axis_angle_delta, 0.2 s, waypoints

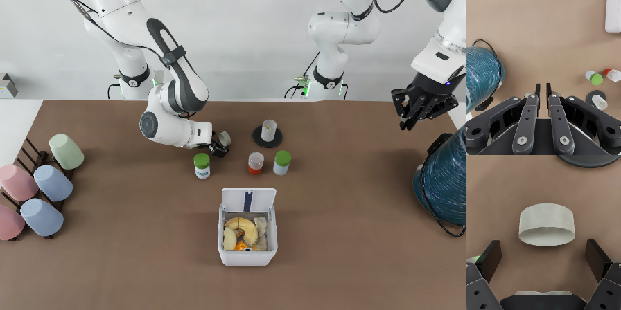R 357 -45 10, -41 55 -73, 83 56 -4, 88. L 590 382 374, 3 1 -100, -14 -99 -1, 12. Camera 1058 -30 889, -59 3 -81, 1 100 2

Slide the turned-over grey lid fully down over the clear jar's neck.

right position: -0.2 0.8 1.6; rotation: 0.97 -0.26 -0.01 2.6; gripper: 8.7
left position: 0.0 0.0 0.0; gripper: 1.2
